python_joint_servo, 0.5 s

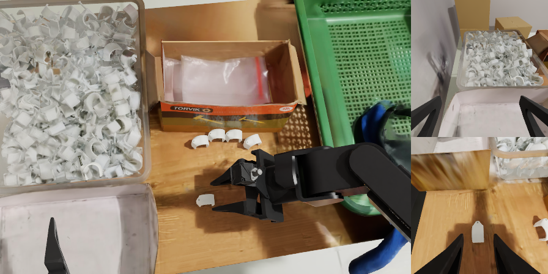R joints -52 24 70 -54 -37 56 8, 478 -40 38, 0 80 -60, 100 -3 -5, 38. L joints -2 -6 3 114 5 0 -42, 438 241 144, 93 2 -36, 1 -100 -3, 99. Camera 373 56 709, 29 -12 -95, -10 -99 9
right.servo_j([-0.910, 0.416, 1.225, -0.939, -0.651, 0.986, 0.145])
right.gripper.move(0.038)
left.servo_j([-0.042, -0.106, 0.048, 1.984, 0.088, -0.007, -0.738])
left.gripper.move(0.099)

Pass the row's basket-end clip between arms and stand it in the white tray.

right.servo_j([-0.909, 0.409, 1.247, -0.983, -0.548, 0.925, 0.168])
right.gripper.move(0.037)
